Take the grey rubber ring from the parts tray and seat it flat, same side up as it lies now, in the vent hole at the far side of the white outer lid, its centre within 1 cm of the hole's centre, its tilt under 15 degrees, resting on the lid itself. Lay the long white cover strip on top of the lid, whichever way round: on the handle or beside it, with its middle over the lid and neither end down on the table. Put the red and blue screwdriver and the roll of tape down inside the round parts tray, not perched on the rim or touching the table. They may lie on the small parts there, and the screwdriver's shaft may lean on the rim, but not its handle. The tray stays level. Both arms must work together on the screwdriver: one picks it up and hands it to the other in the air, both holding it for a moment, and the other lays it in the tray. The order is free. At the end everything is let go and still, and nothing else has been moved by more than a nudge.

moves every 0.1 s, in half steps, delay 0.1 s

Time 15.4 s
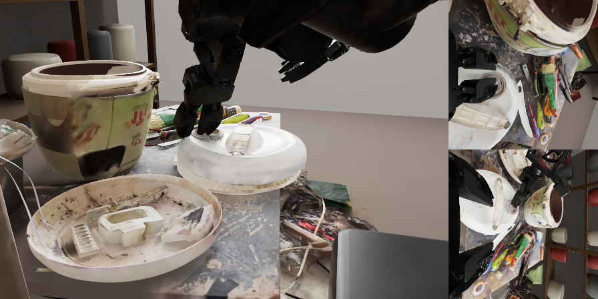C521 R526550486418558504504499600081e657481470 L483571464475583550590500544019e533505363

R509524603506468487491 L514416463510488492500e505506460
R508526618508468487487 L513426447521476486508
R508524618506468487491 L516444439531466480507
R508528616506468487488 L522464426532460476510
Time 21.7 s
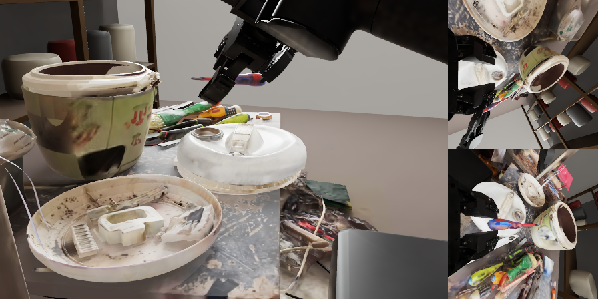C521 R518552491436562455465529589029e636485504 L493537427457556571529434570044e582508329

R482484366475520502490
R477484370475520502490
R476484366473520503490
R473486370475520502490
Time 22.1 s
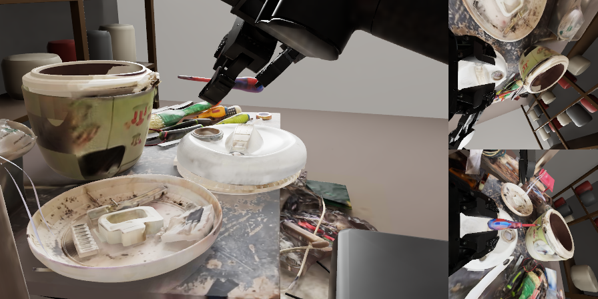C521 R514550468429554455477543588029e639493490 L493537427457556571529434570044e582508329

R472486368473518503490
R468488375475518502490
R463488386478518504490
R468490403482514502490e490512465
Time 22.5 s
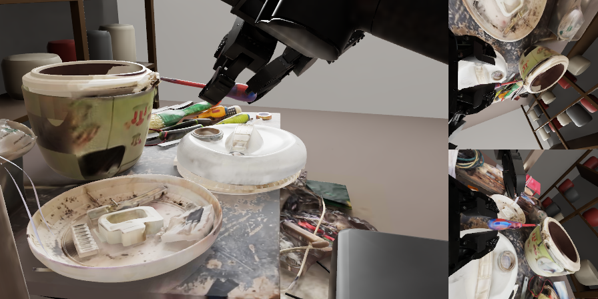C521 R508548444422546458489556582029e639499472 L493537427457556571529434570044e582508329

R474494420484512502490e490508491
R484500448490506501490
R488498462492504501490
R492498484
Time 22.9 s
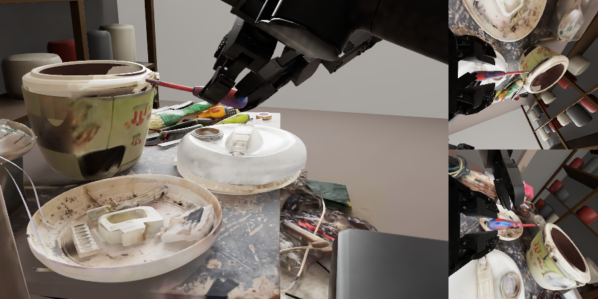C521 R504547430418541460495564576029e638500467 L493537427457556571529434570044e582508329

R497498491e496502518
Re497500522
hold
R497498497
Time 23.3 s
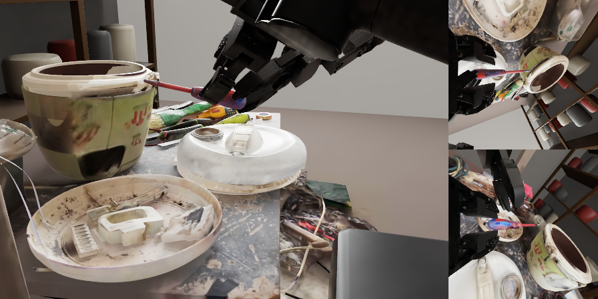C521 R504547429418541460495565576029e637500468 L493537427457556571529434570044e582508329

R497498499
hold
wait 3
L493512509
L483524519
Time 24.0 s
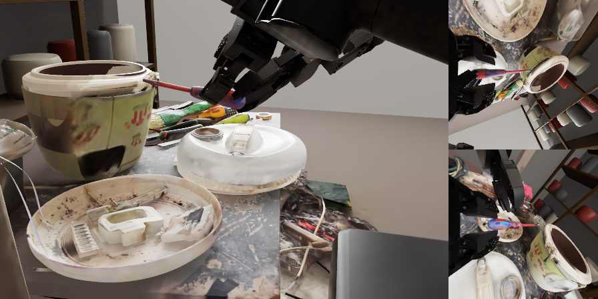C521 R503547429418540460495565576029e637501468 L493538427456556570529435570044e581508329

L480526528
L480524533e462506501
L483518529e461502493
L489516523
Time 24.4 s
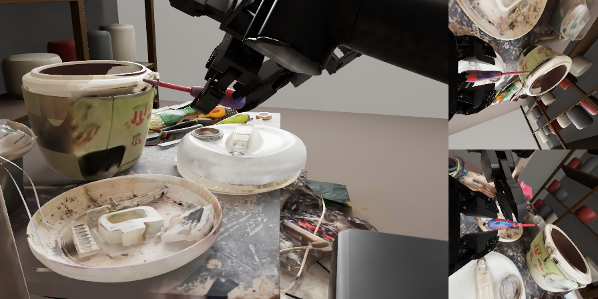C521 R503547429418540460495565576029e637501468 L489543432456556570528434570044e577510331

L496508512500502500463
L498500505500502500463
L499498503500500500470
L501500502500500500486
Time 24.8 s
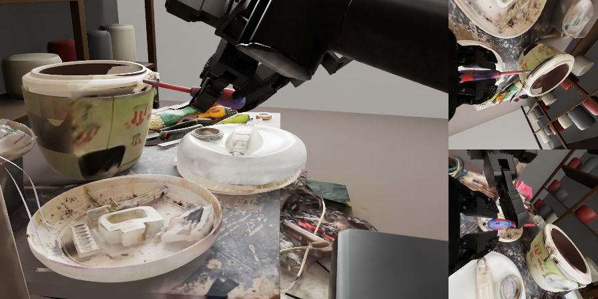C521 R503547429418540460495565576029e637501468 L488544434457556571529434570022e574510331

L501500502500500500486
L500500500500500500486
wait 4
R500500500500500500520
R500500500500500500520
R500500500500500500517
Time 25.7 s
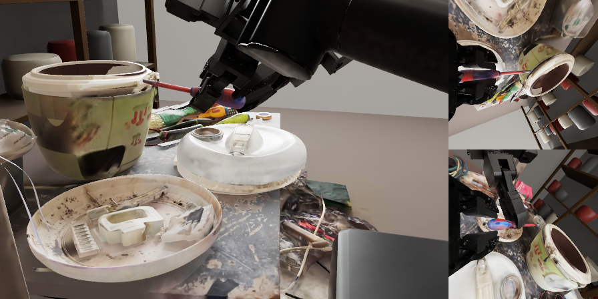C521 R503547429418540460495565576040e637501468 L488544434457556571529434570022e574510331

R500500500500500500508
hold
hold
hold
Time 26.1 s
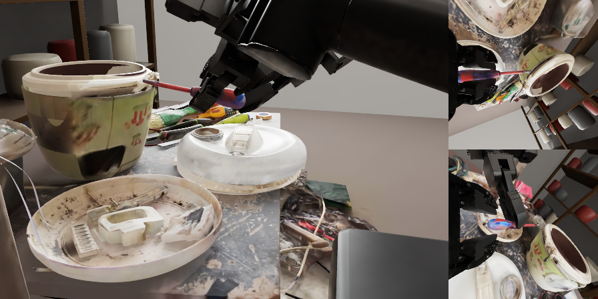C521 R503547429418540460495565576047e638499469 L488544434457556571529434570022e574510331

hold
R516492509
R533484516
R549482548508496497500e540460564 L493504487497500499490
R559482575511492496500e540450588 L489508476493500498490e480494475
R533502609524484496500 L475516447483498500490e471490466
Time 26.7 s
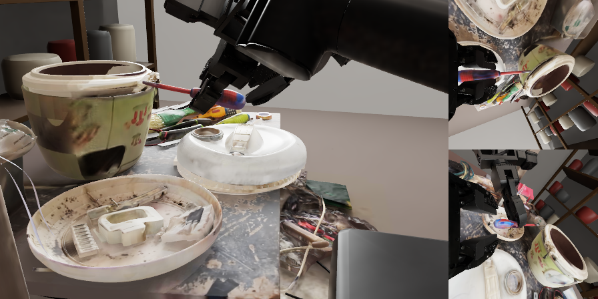C521 R512543437420543458493562578047e642495479 L487545431457558569528436571022e572509329

R511520621530476494500 L466522427477498500490
R494524638537474495500 L456528405472496499490
R494524638536474494500 L449532393468496499490
R495524635533474492500 L447534387465496498490
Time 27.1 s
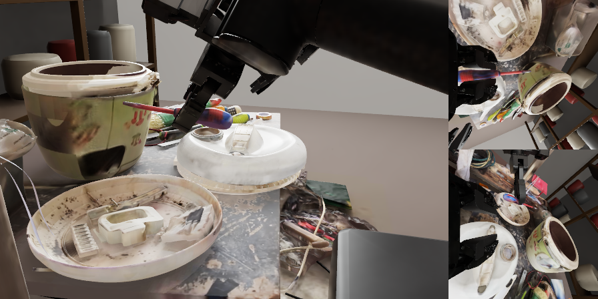C521 R514547458429554454481547586047e639489497 L481550416457570557526449582022e567507323

R495526635534474494500 L446532390467494497490
R495528635536476494496 L445532388468494499490
R497528633533476492500 L448532389466496499490
R498540626533474492495 L449544393465496498490
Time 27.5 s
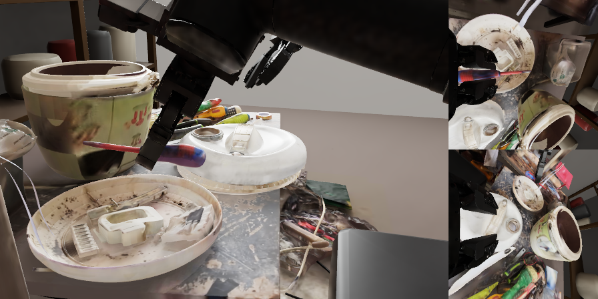C521 R514553487443570457463525589045e628479517 L470559390457584534521473594022e557504318

R499554623535472492500 L452554400464496496490
R506574595531474491500 L466570429467496497490
R507584578529476492500e455504516 L477580459471496497490
R510580552523480492500 L493572486482498498490
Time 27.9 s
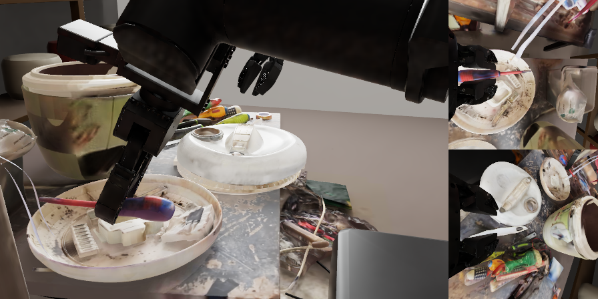C521 R515566508455582465446506584043e618473526 L463573374458590512517495598022e550502317

R505566537517486494500 L494556496489500500490
R504546522511490496500 L498538501
R503532514508494497500 L499528504
R500516506 L499514504
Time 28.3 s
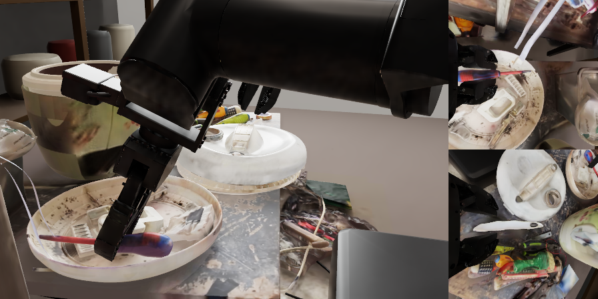C521 R515576514460586469440500580043e613476526 L462582373458591507517500599022e549503320

R500506500 L498504501
hold
hold
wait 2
R492516494 L498500501500500500514
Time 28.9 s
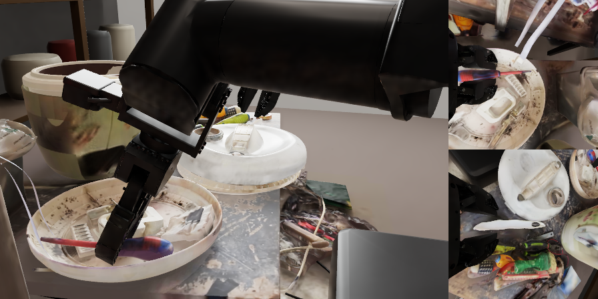C521 R515577514460587470439500580043e612478525 L462583373458591507517500599022e548504320

R483532489 L500500500500500500511
R481540483 L504478499500500500509
R482540485 L510458499
R485532488 L525426493501502502500
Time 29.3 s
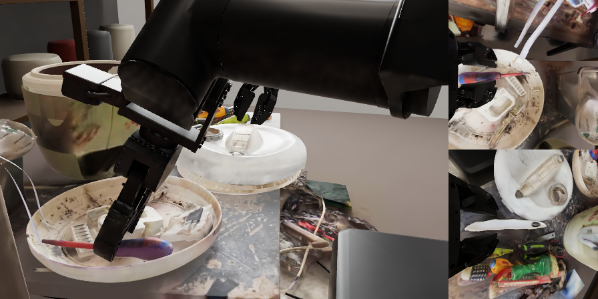C521 R512584511460587470439500579043e609482522 L462578373458590507517500599031e551503319

R488524491 L539404490501502504500
R493512498500500500467 L572414481504506518500
R497504499498500501467 L601432474508510529500
R500500500500500500474 L625458468506512528500
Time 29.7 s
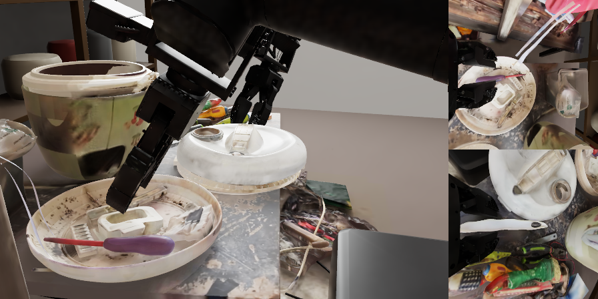C521 R510588510460586470439500579029e607486520 L474560370447584512521499598031e564497309

R501500502500500500481 L623468469505512526500
R501500502500500500481 L604478476503510520500
R501500502500500500481 L590486478503508514500
L557490486501506508500
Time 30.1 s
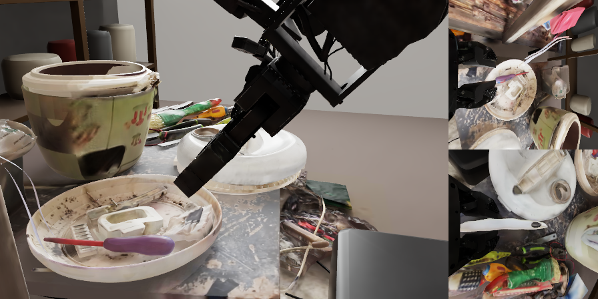C521 R510588510460586469439500579029e607486520 L492553366433572520528499596031e588482296

L541498490499504503500
L516498496e522486501
L508502499e514496503
hold
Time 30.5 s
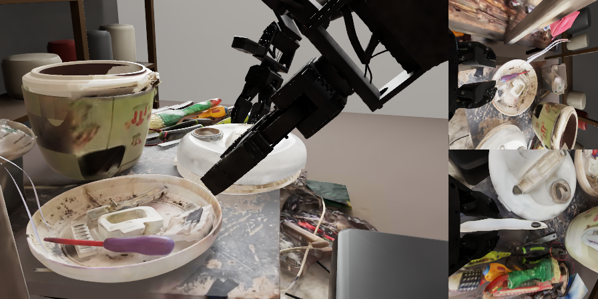C521 R510588510460586469439500579029e607486520 L496552364432571520529500596031e594476294

hold
hold
R491500512
R481498524
R479472524
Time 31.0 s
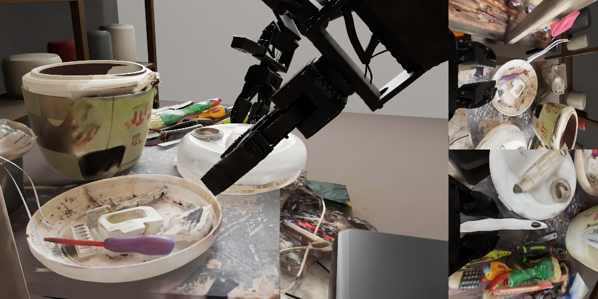C521 R509587513460587469439500579029e606484521 L497552365432571520529500596031e595476294

R485446516
R487404511
R493382505
R506394464501480504490
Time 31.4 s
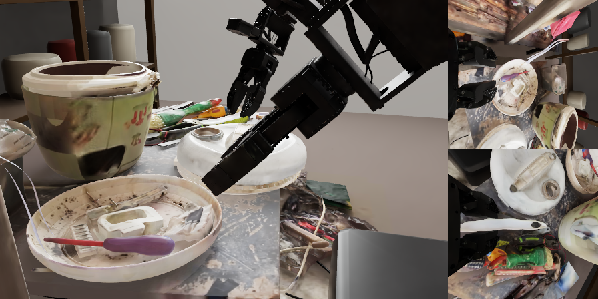C521 R507571516461587469440501580029e607478526 L497553365433571520529500596031e595476294

R524420424499464503490
R544462385496452501490
R547488377499444503490
R557506367496442499490
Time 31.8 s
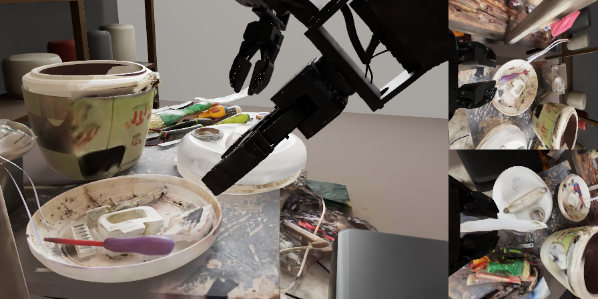C521 R514561497471586458417499557029e609470530 L497553365433571520529500596031e595476294

R554504370496444499490
R543514389496452501490
R536526400494458502490
R520544444496478501490
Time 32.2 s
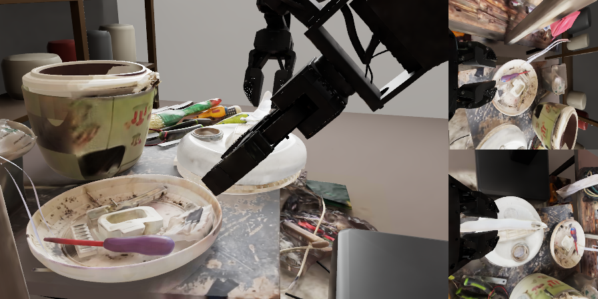C521 R524564475487585449403500524029e607473529 L497553365433571520529500596031e595476294

R506552481498494501490
R501546502
R499532498
R497516499
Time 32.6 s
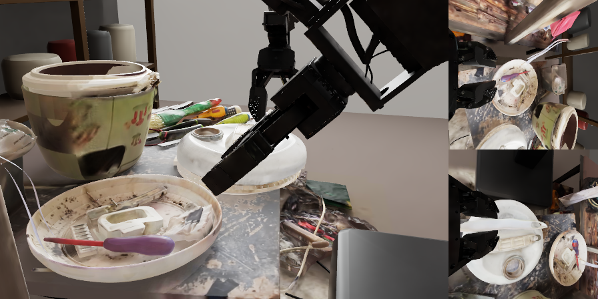C521 R525572472489585448402500521029e606478526 L497553365433571520529500596031e595476294

R495504498
R495498498
R497498497
hold
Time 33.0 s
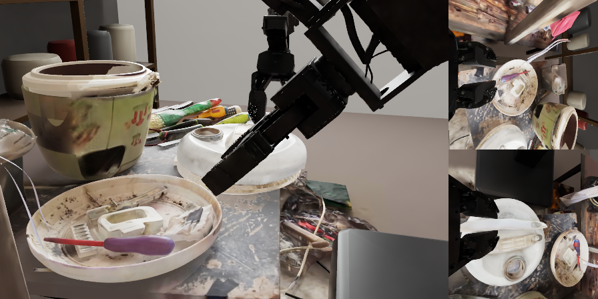C521 R525574472489585448402500521029e606480525 L497553365433571520529500596031e595476294

hold
R497500499500500500514
R497500499500500500513
R500500500500500500511
R503502501502500499505
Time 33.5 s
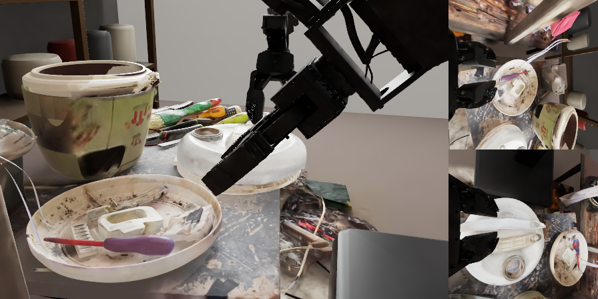C521 R524573472489584448402500521039e606480525 L497553365433571520529500596031e595476294

hold
hold
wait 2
R503480508
R503460514
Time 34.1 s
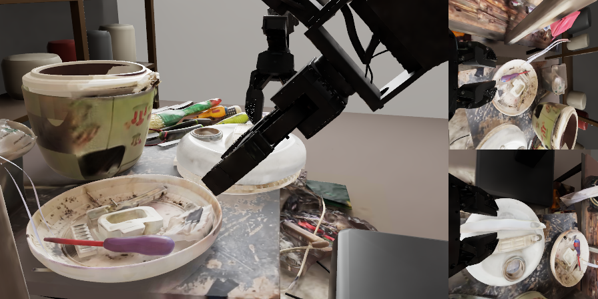C521 R525572472489585448402500521040e606477527 L497553365433571520529500596031e595476294

R501434538500506500500
R505420556500514500500
R501456587504534501505
R504496600506548498505
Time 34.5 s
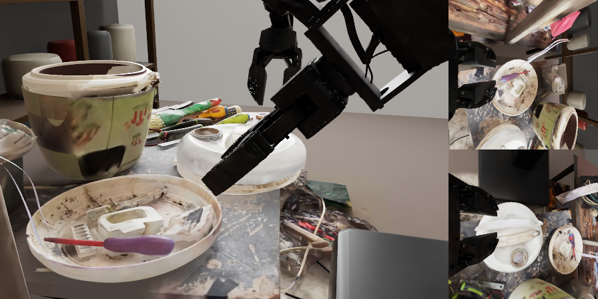C521 R525560483482584450406500534041e609464532 L497553365433571520529500596031e595476294

R512520606504554494507
R509522607504554494505
R509524607506554494507e498450511
R509522607506554494505e502466506
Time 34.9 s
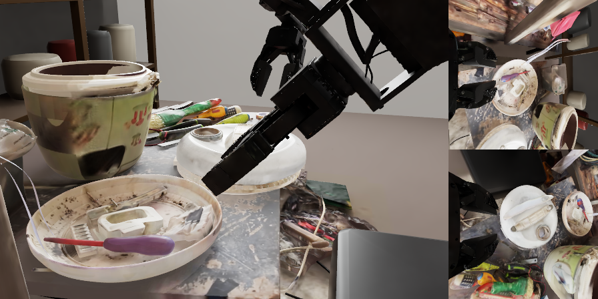C521 R526564504467586462427502568048e611452535 L497553365433571520529500596031e595476294

R510522605504554494507
R511522607504554494505
R508522605503556497507
R504520607505556496505
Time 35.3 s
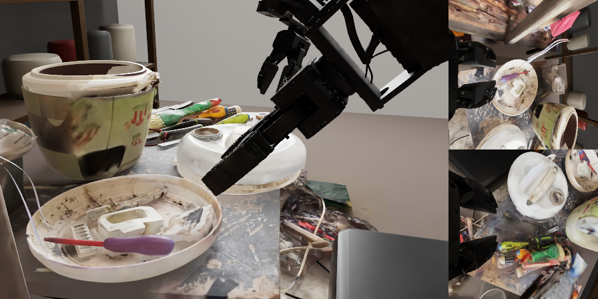C521 R528568525459589479459503591055e615453534 L497553365433571520529500596031e595476294

R507524602505554496507
R510528594503552497505
R515534573501544497505
R516532558503534497500
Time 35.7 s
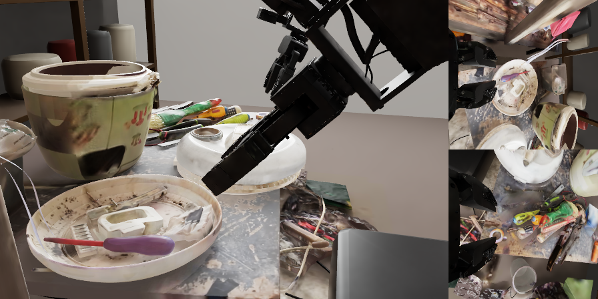C521 R531574544457590497495501600061e619459531 L497553365433571520529500596031e595476294

R511524536501524497500
R507516525502516499500e508528487
R502506512500508500500e507518491
R499500504
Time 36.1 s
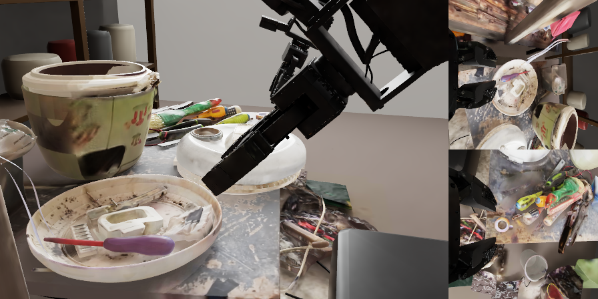C521 R533578549458591503507500600063e620464529 L497553365433571520529500596031e595476294

R495496504
hold
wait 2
R490516501
R482534502
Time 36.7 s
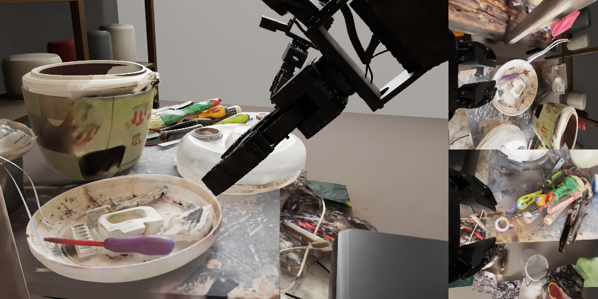C521 R532578549458591503508500600063e619466529 L497553365433571520529500596031e595476294

R482544498
R482544498
R487536498
R489528500
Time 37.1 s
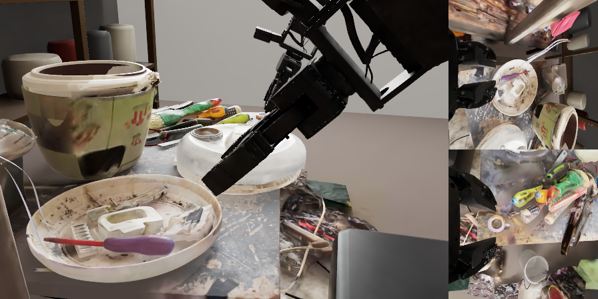C521 R528587550458591503508500600063e615473527 L497553365433571520529500596031e595476294

R496514499500500500467
R499506498500500500467
R502502499500500500473
R504500499500500500485
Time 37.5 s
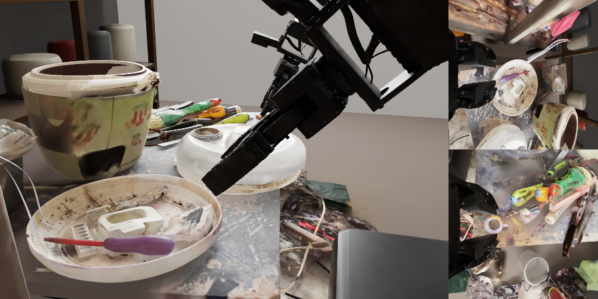C521 R527588549457590503508500600046e614475526 L497553365433571520529500596031e595476294

R503500501502500499485
R503500501502500499485
hold
hold
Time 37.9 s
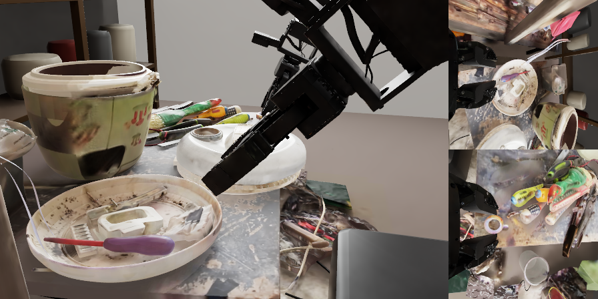C521 R527588549458590503508500600046e614474526 L497553365433571520529500596031e595476294

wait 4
R498476494
R496454489
R485422469
R482404449
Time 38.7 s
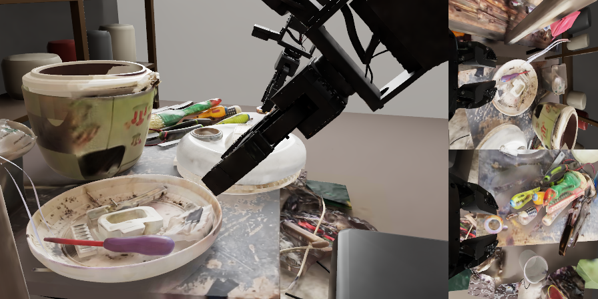C521 R527580547458591504509500600046e616470528 L497553365433571520529500596031e595476294

R466414412
R458434390
R454452370
R448454372499494503490e477558478
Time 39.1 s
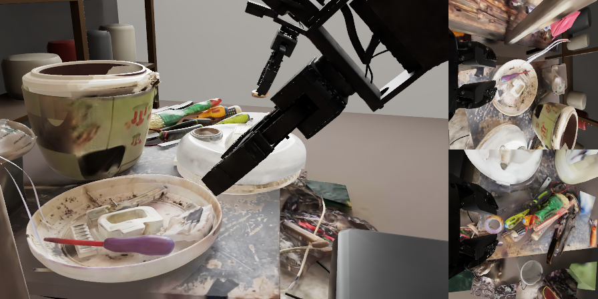C521 R520565527459591505509499600046e616469528 L497553365433571520529500596031e595476294

R448464366499490503490e465568474
R445468365499486503490
R446478362499482503490
R445484363499480503490
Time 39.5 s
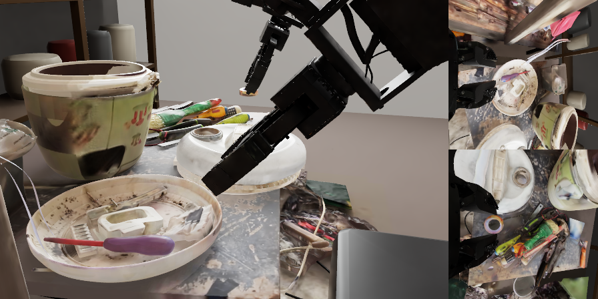C521 R512560504458591502503499600046e609480524 L497553365433571520529500596031e595476294

R448492361496478501490
R447496364498476501490
R450500365500476500490
R451498363498476501490
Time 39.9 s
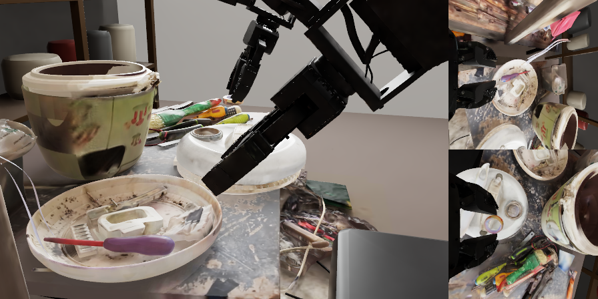C521 R502559477458591495487499599046e594493514 L497553365433571520529500596031e595476294

R452498364498476501490
R452500366500476500490e404514451
R453500368500476500490e402502452
R454500370500476500490
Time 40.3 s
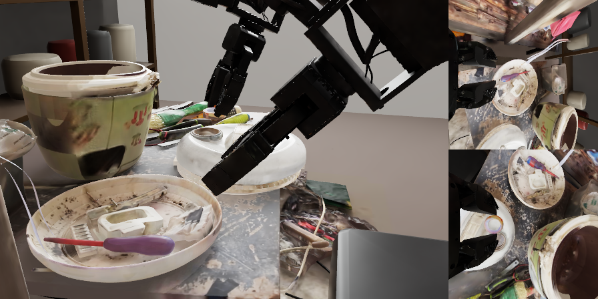C521 R491559446460591487469500595046e573499500 L497553365433571520529500596031e595476294

R453502368500476500490
R453502368502476499490
R457520373502474499490e408470439
R459538379500472500490e413460446
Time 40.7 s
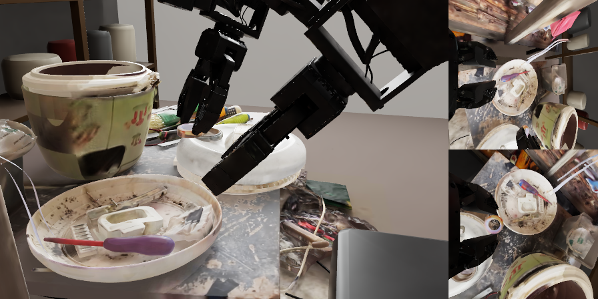C521 R483559422462590480455501589046e558499488 L497553365433571520529500596031e595476294

R470574422504476501490
R482596449503478501490
R495594480504486499490
R500576489504490499490
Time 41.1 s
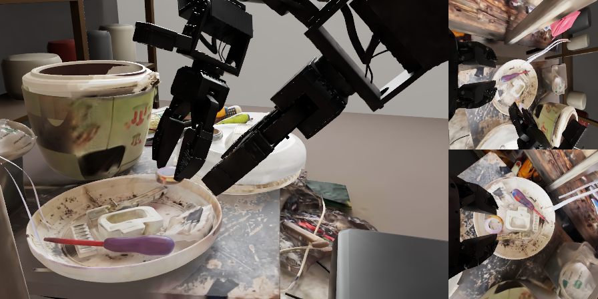C521 R477576406466590475441500580046e547494479 L497553365433571520529500596031e595476294

R498552494
R500536500
R498516501
R501506497
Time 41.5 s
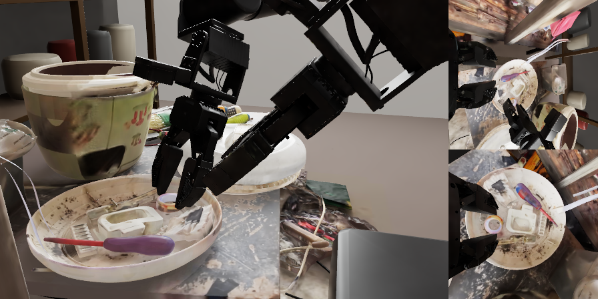C521 R477584406466591475439499579046e546494477 L497553365433571520529500596031e595476294

hold
hold
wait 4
R500500500500500500514
R500500500500500500509
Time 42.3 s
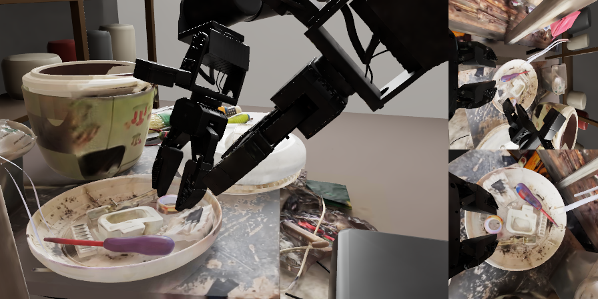C521 R477584406466591475439499579047e546494477 L497553365433571520529500596031e595476294

R500500500500500500507
hold
hold
hold
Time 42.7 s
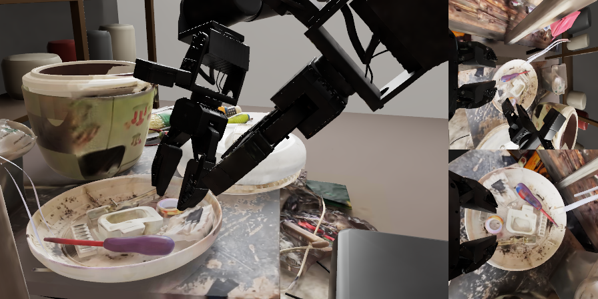C521 R477584406466591475439499579054e546494477 L497553365433571520529500596031e595476294

hold
R501480502
R503460503
R505426509
R509404514497500503500
R528398530493500509500
